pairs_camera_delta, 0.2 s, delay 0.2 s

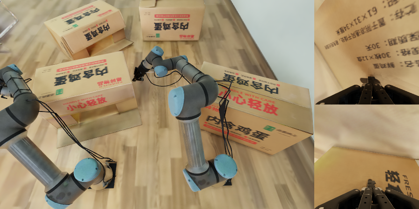R -175 -187 1207, -59 51 62, 35 86 -37, 0. L -799 -29 1109, 82 32 48, 56 -26 -79, 0. Camera 1060, -2 -56 -83

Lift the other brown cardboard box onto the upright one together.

R: position x=-7 y=+3 z=+0 rotation rx=-0.1 ry=-0.1 rz=+0.0 grip=-1 | L: position x=+4 y=-2 z=+0 rotation rx=+0.0 ry=+0.0 rz=-0.1 grip=+1
